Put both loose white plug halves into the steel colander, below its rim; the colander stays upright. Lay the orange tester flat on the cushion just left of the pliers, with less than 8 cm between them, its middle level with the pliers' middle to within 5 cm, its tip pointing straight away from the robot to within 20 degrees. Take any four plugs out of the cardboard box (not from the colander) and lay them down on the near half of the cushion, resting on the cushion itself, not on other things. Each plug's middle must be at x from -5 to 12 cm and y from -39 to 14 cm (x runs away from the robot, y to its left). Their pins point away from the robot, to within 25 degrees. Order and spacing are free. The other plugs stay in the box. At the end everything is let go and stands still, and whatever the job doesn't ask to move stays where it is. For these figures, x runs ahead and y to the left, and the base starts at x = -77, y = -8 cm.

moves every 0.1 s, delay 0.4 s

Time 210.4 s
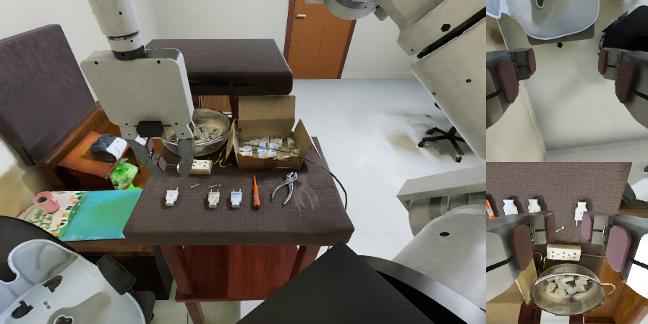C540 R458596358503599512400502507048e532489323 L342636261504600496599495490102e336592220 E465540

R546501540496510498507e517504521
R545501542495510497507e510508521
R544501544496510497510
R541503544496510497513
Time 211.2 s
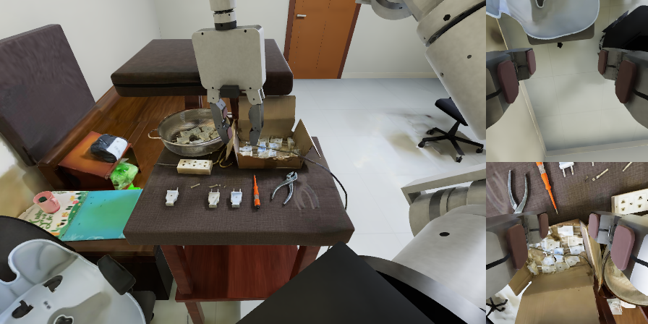C540 R499596391512599496407512535072e548493344 L342636262504600496599495490102e336592220 E465540

R513526504
R508519501
R503509500
hold
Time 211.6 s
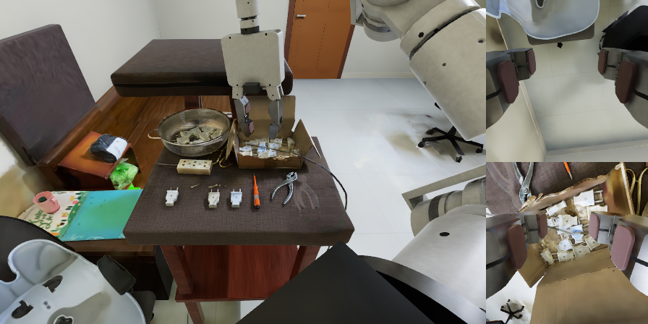C540 R511604403514599491411516543073e549499352 L342636261504600496599495490102e336592220 E465540

hold
hold
hold
hold
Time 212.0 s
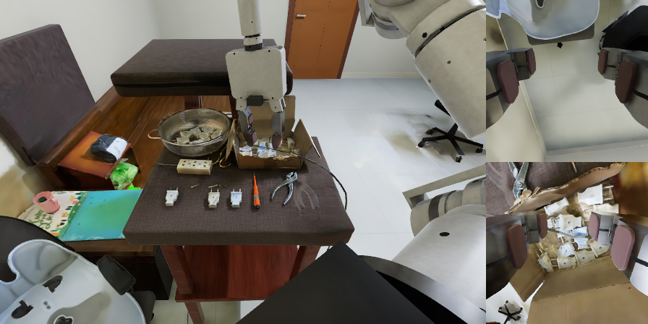C540 R513611403514599491411517542070e551500353 L342636261504600496599495490102e336592220 E465540

hold
hold
hold
hold
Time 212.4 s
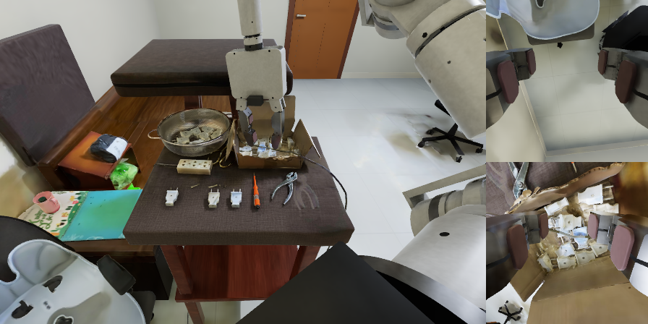C540 R513611403514599491411517542073e551499353 L342636261504600496599495490102e336592220 E465540

hold
hold
hold
hold
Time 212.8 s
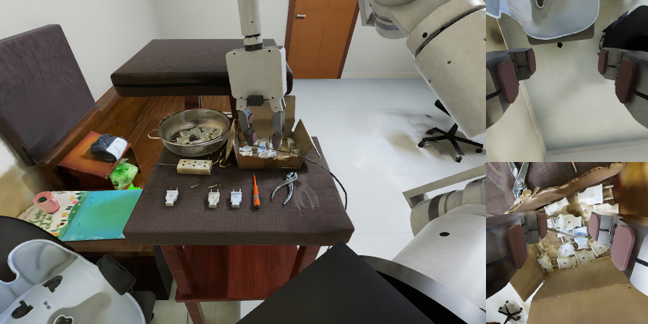C540 R513611403514599491411517542073e551499353 L342636261504600496599495490102e336592220 E465540

hold
hold
hold
hold
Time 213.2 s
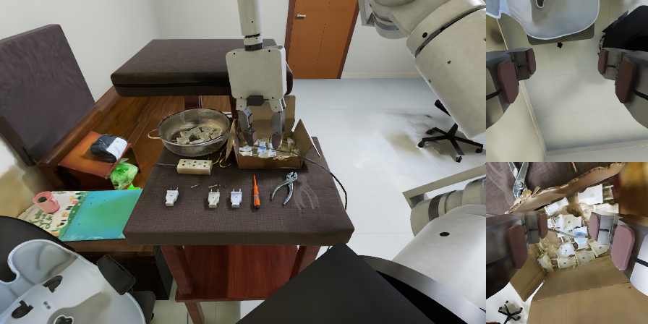C540 R513611403514599491411517542072e551499353 L342636261504600496599495490102e336592220 E465540

hold
hold
hold
hold
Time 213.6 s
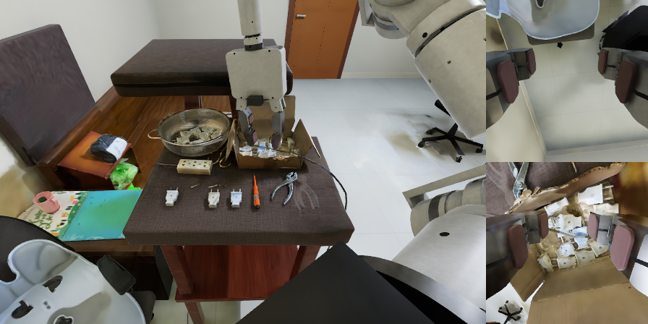C540 R513611403514599491411517542073e551499353 L342636261504600496599495490102e336592220 E465540

hold
hold
hold
hold
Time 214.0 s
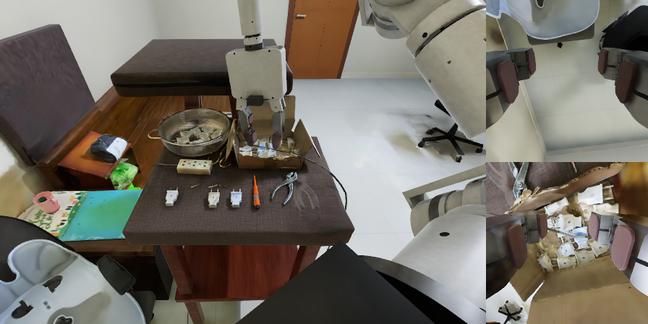C540 R513611403514599491411517542073e551499353 L342636261504600496599495490102e336592220 E465540

hold
hold
hold
hold
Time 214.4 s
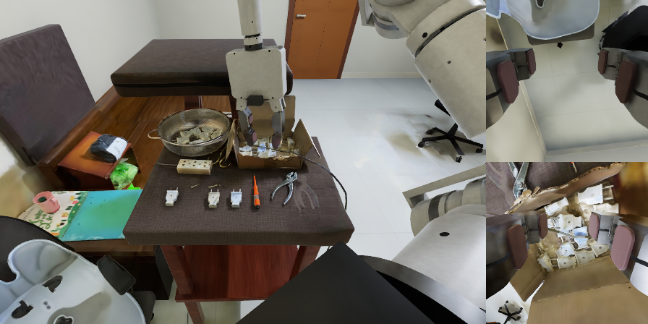C540 R513611403514599491411517542072e551499353 L342636261504600496599495490102e336592220 E465540

hold
hold
hold
hold
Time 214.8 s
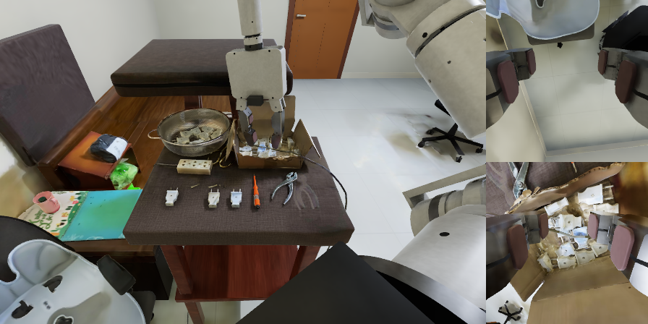C540 R513611403514599491411517542073e551499353 L342636261504600496599495490102e336592220 E465540

hold
hold
hold
hold
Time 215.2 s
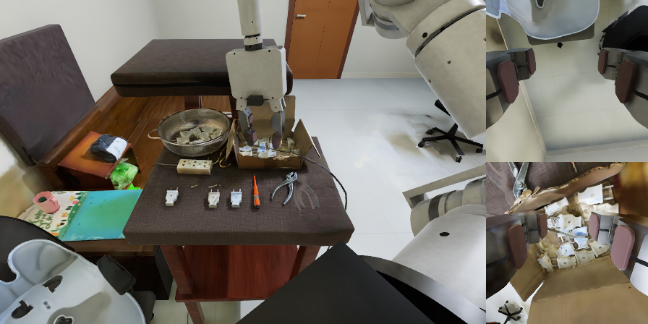C540 R513611403514599491411517542073e551499353 L342636261504600496599495490102e336592220 E465540

hold
hold
hold
hold
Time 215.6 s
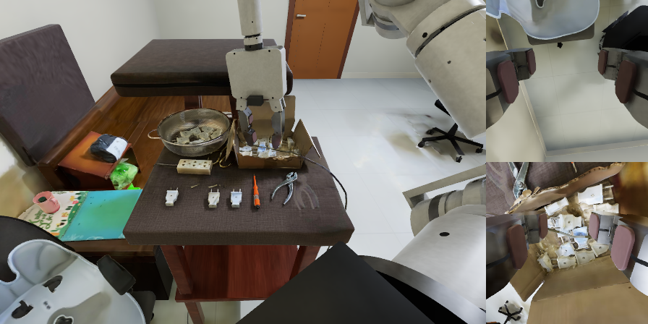C540 R513611403514599491411517542070e551499353 L342636261504600496599495490102e336592220 E465540

hold
hold
hold
hold
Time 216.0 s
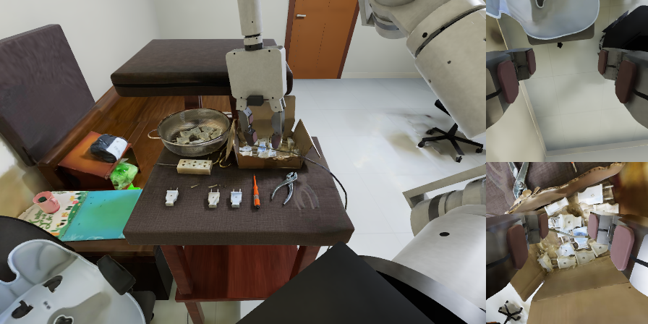C540 R513611403514599491411517542072e551499353 L342636261504600496599495490102e336592220 E465540

hold
hold
hold
hold
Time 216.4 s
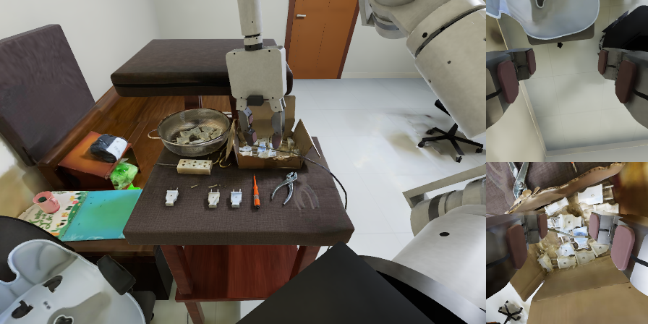C540 R513611403514599491411517542073e551499353 L342636261504600496599495490102e336592220 E465540

hold
hold
hold
hold
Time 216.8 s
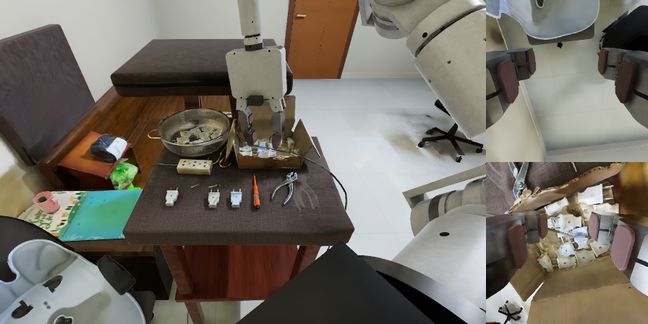C540 R513611403514599491411517542070e551499353 L342636261504600496599495490102e336592220 E465540

hold
hold
hold
hold
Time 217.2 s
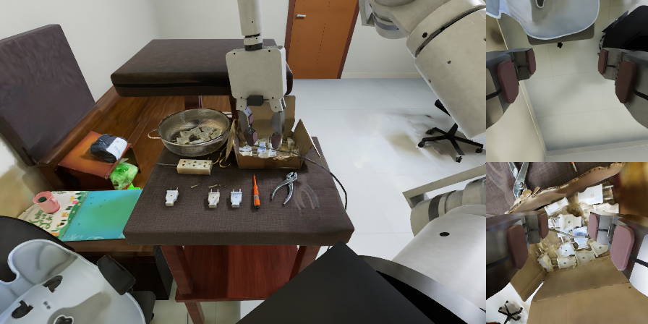C540 R513611403514599491411517542073e551499353 L342636261504600496599495490102e336592220 E465540

hold
hold
hold
hold
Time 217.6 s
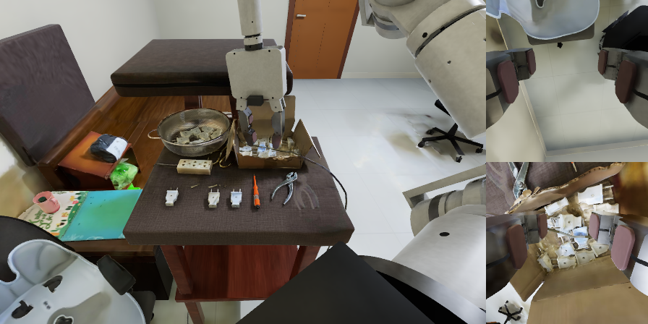C540 R513611403514599491411517542073e551499353 L342636261504600496599495490102e336592220 E465540

hold
hold
hold
hold
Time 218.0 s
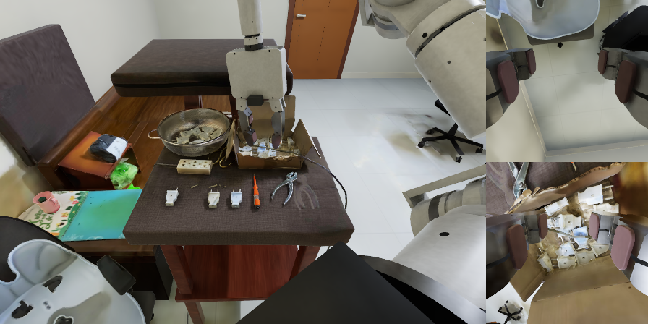C540 R513611403514599491411517542070e551499353 L342636261504600496599495490102e336592220 E465540

hold
hold
hold
hold
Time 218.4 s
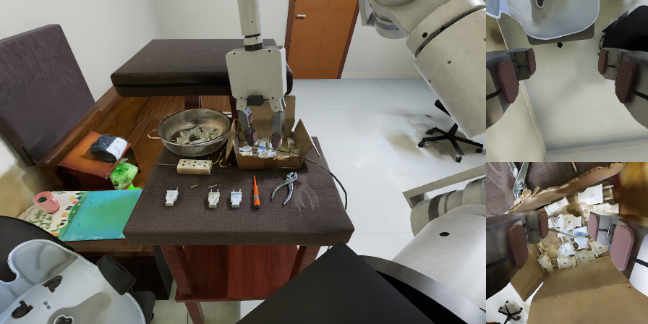C540 R513611403514599491411517542073e551499353 L342636261504600496599495490102e336592220 E465540

hold
hold
hold
hold
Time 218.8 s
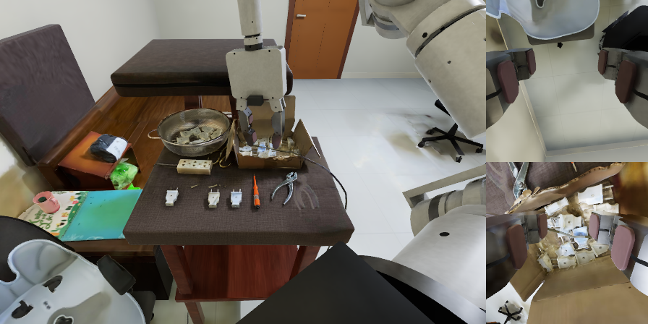C540 R513611403514599491411517542073e551499353 L342636261504600496599495490102e336592220 E465540

hold
hold
hold
hold
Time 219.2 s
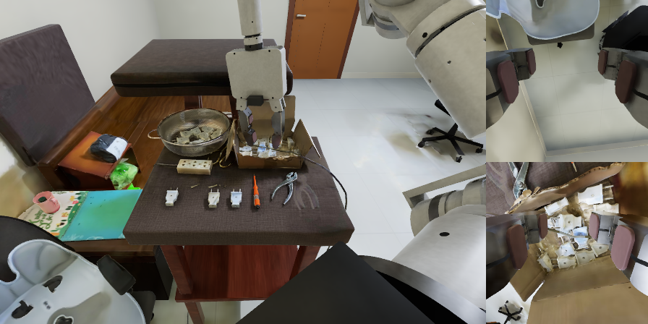C540 R513611403514599491411517542070e551499353 L342636261504600496599495490102e336592220 E465540

hold
hold
hold
hold
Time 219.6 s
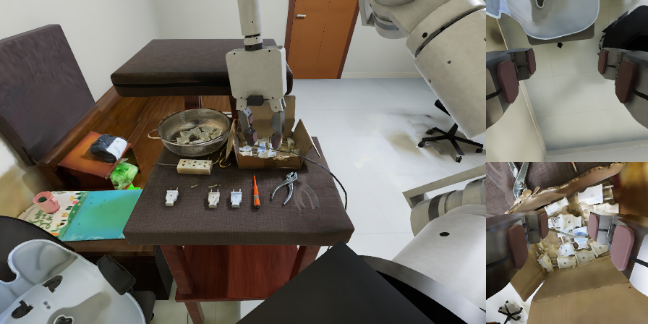C540 R513611403514599491411517542072e551499353 L342636261504600496599495490102e336592220 E465540

hold
hold
hold
hold
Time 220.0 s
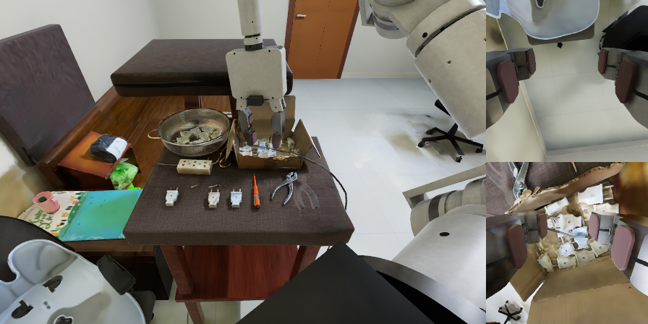C540 R513611403514599491411517542073e551499353 L342636261504600496599495490102e336592220 E465540

hold
hold
hold
hold
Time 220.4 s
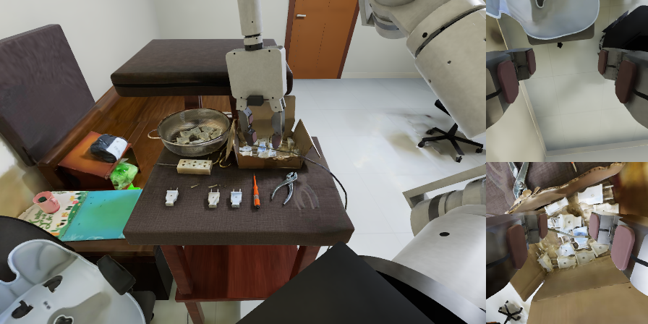C540 R513611403514599491411517542070e551499353 L342636261504600496599495490102e336592220 E465540

hold
hold
hold
hold
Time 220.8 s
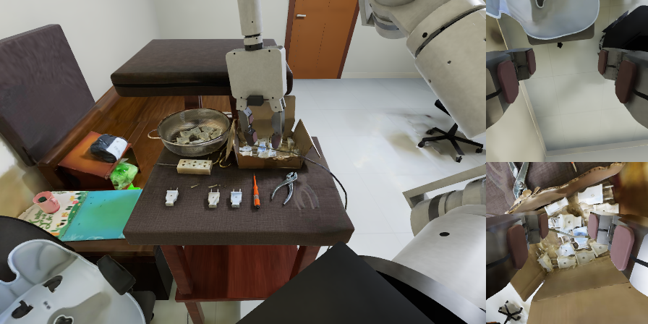C540 R513611403514599491411517542073e551499353 L342636261504600496599495490102e336592220 E465540

hold
hold
hold
hold
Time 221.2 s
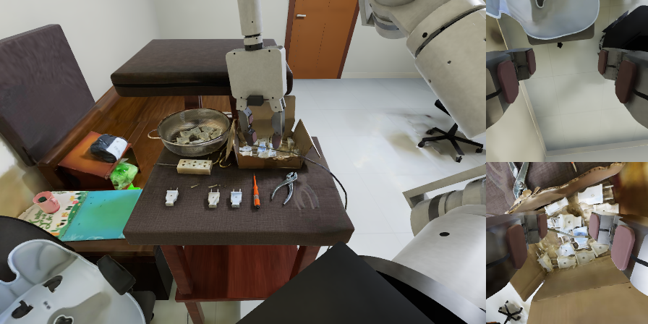C540 R513611403514599491411517542073e551499353 L342636261504600496599495490102e336592220 E465540

hold
hold
hold
hold
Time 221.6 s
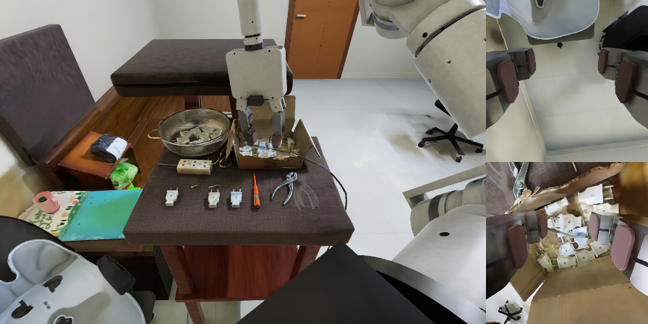C540 R513611403514599491411517542070e551499353 L342636261504600496599495490102e336592220 E465540

hold
hold
hold
hold
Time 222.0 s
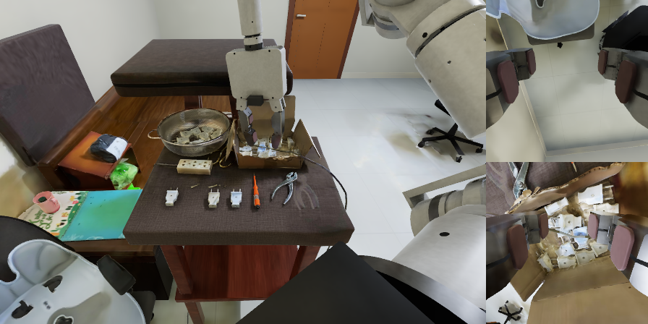C540 R513611403514599491411517542073e551499353 L342636261504600496599495490102e336592220 E465540

hold
hold
hold
hold
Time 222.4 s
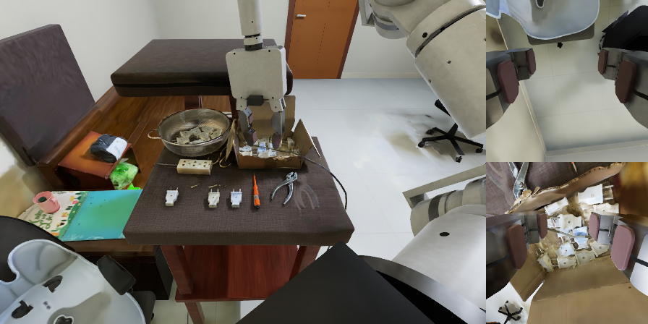C540 R513611403514599491411517542073e551499353 L342636261504600496599495490102e336592220 E465540

hold
hold
hold
hold
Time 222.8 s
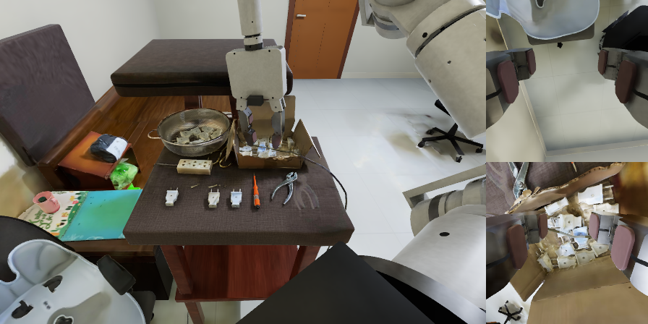C540 R513611403514599491411517542072e551499353 L342636261504600496599495490102e336592220 E465540

hold
R501489498499495501500
R503478497499489502500
R510484494498474506500
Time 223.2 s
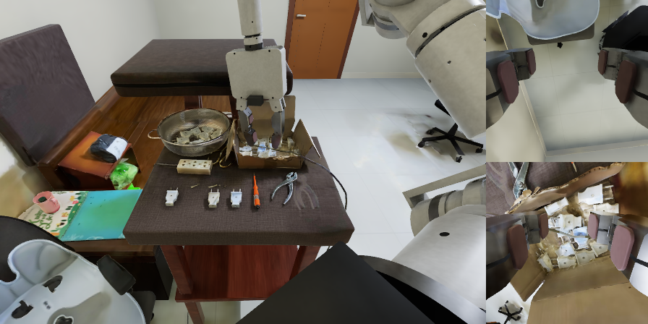C540 R513611403514599491411517542073e552499353 L342636261504600496599495490102e336592220 E465540

R516493490497461509500
R521495488497459510494
R521496488498458510500
R521497490499458510500e557492493
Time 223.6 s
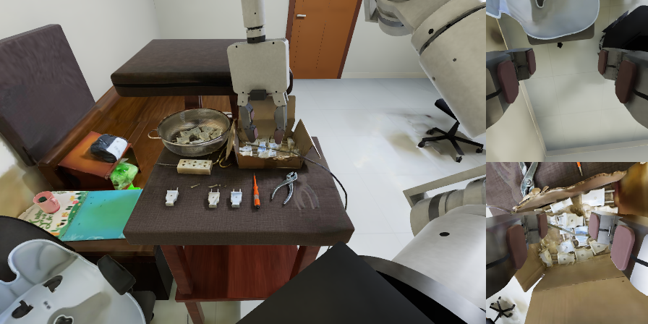C540 R515606402512599492403514521073e559496352 L342636261504600496599495490102e336592219 E465540

R521496493500459509500e555497493
R523496497502459509488
R524498500503458509492
R523496503504459509505
